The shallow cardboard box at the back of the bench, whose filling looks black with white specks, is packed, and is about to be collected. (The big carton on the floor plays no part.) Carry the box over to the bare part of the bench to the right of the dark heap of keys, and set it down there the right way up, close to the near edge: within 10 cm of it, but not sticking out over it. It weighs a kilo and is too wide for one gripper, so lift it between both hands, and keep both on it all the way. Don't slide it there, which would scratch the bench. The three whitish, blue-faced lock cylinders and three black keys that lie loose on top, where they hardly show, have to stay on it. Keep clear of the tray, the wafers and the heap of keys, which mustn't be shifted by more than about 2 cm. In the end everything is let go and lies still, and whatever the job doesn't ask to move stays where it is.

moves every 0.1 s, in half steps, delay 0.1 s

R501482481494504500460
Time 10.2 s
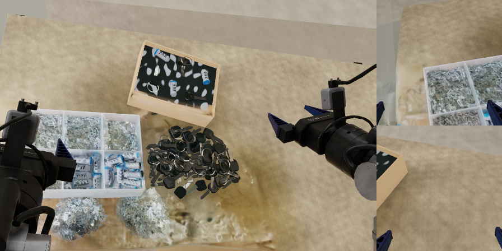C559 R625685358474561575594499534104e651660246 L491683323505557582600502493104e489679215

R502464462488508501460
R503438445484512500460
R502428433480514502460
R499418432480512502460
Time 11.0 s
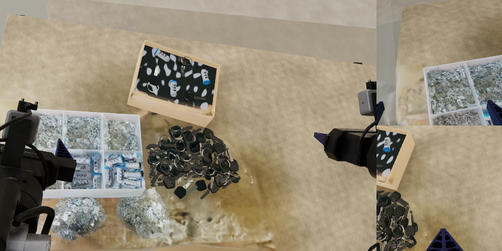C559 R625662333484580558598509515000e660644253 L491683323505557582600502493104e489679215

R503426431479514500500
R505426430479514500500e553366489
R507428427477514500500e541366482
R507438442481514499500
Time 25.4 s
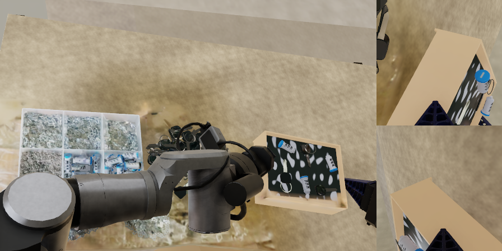C559 R660691321472569567516572433000e672639211 L611692323566561543543422546000e500639275

R490522480500494506500 L549508453500512492500
R481522485500494506500 L541506461500510492500
R476522488500494506500 L536506465500508492500
R473520493500496506500 L532502472502506493500
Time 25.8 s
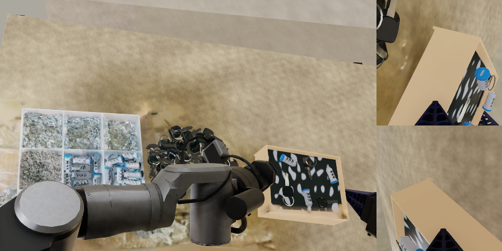C559 R663697317472569567517572433000e670642209 L614698318568561540544422545000e502642273

R473516499502496506500 L529500477502506493500e512500499
R475510501502494506500 L529496479500506492500e511494503
R476508503502494506500 L529492484502508493500
R476504503501496504500 L521492488500506494500
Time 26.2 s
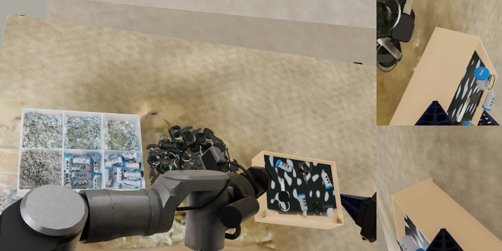C559 R664701316472569567517572433000e669644208 L614702317568561540544422545000e503643273

R478504502 L515496487499504496500
R480500502 L509500489499502498500
R483502499499496504500 L506504490500502500500
R485502498 L504506493
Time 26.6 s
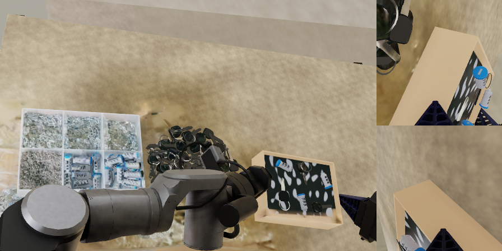C559 R664703316472569567517572433000e669644209 L615702317569561540543422544000e503643273

R485502498 L502506493498500501500
R491502498498498501500 L499504496
R495502497 L493502498
R499500498 L490502501501500502500
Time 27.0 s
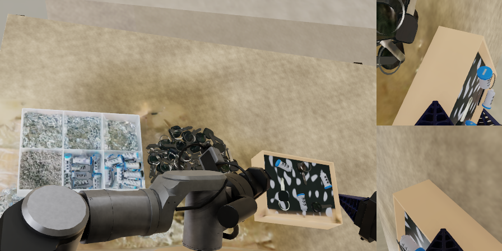C559 R664703316471569567516572433000e669644209 L615703316568561540544422545000e503644273

L492502500
hold
hold
hold
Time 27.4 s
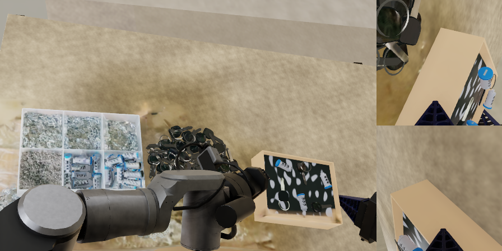C559 R664703316471569566516572432000e669644209 L613703316568562540544422545000e501643273

hold
R508490500 L492492500
R518482499 L481482499
R527458492502500499540 L475458492500500500540
R527442484502500499540 L477438484499500498540
R522430475501500498540 L485424475501500498540
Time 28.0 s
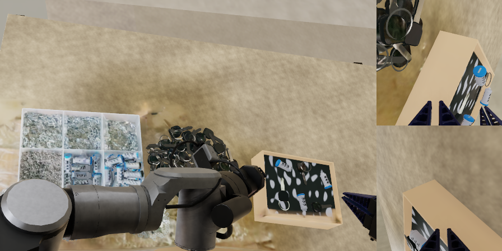C559 R666699316470569566516572433010e670642209 L609700316567562540545423545010e498642274

R517426470499502498540 L487422470499500498540
R511440472500500500540 L494432471501502498540
R506454477500500500540 L495446476502502499540
R503478487500500500528 L500472485500502500530
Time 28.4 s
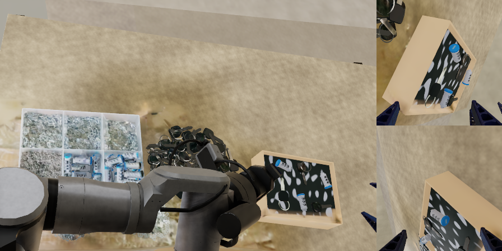C559 R670684310470569567516572433082e672635204 L606685310567562540544422545080e491636275

R501492496500500500514 L503486497499500498516
L501498502500500500505
hold
hold
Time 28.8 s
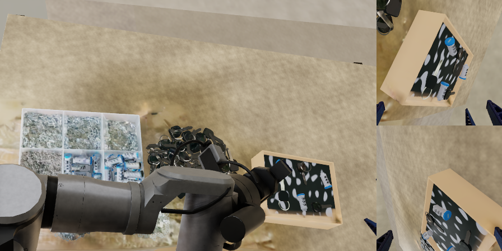C559 R670682309470568567517572433102e672634203 L606683309568562540545422545103e491635276

hold
hold
hold
hold
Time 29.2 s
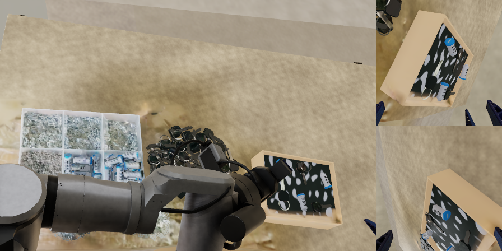C559 R670682309470569566516572433102e672634203 L606683309568562540545422545103e491635276

hold
hold
hold
hold
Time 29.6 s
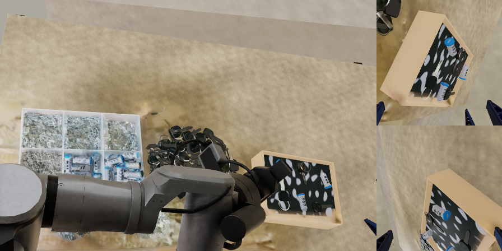C559 R670682309470569566516572433102e672634203 L606682309568562540545422545103e491635276

hold
hold
hold
hold
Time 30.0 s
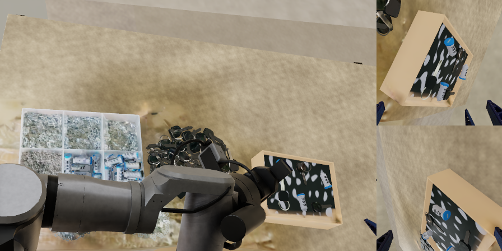C559 R670682309470569566516572433102e672634203 L606682309568562540545422545103e491635276

done
